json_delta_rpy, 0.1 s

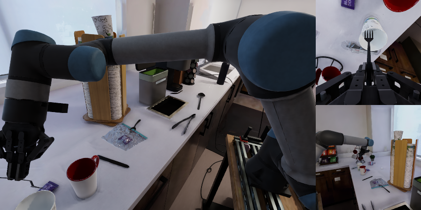R 676 411 224, -13 51 -85, -97 -24 1, 9. Camera 339 538 536, 23 -84 -48, -95 -30 8

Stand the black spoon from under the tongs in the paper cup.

{"arm": {"position": {"x": -0.4, "y": 0.6, "z": -1.4}, "grip": 0.00}}
